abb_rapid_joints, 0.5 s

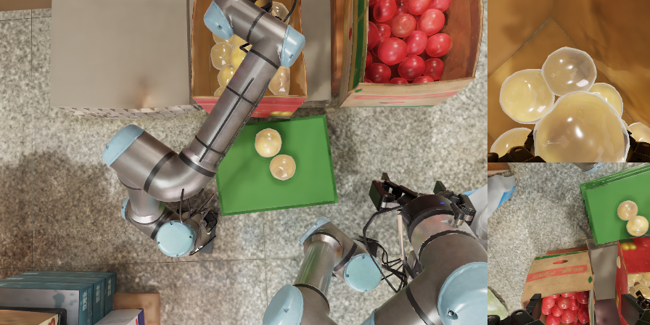R joints 59 -114 48 -49 -77 -28, 261 -226 514, 46 -1 -89, 0 100 -1, 88. L joints 65 -63 53 -80 -90 -174, 672 127 144, 0 0 -100, -52 -86 0, 85. Camera 212 4 1205, 5 10 -99, 16 -98 -9
T_ROB_R: MoveAbsJ [58.8,-113.9,48.4,-48.6,-76.9,-28.2], vmax, fine, tool0;
T_ROB_R: g_MoveTo 87.6;
T_ROB_L: MoveAbsJ [64.7,-63.2,52.9,-79.8,-89.7,-174.0], vmax, fine, tool0;
T_ROB_L: g_MoveTo 85.2;

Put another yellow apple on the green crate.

T_ROB_L: MoveAbsJ [64.7,-62.6,51.1,-78.6,-89.7,-173.9], vmax, fine, tool0;
T_ROB_L: g_MoveTo 45.7;
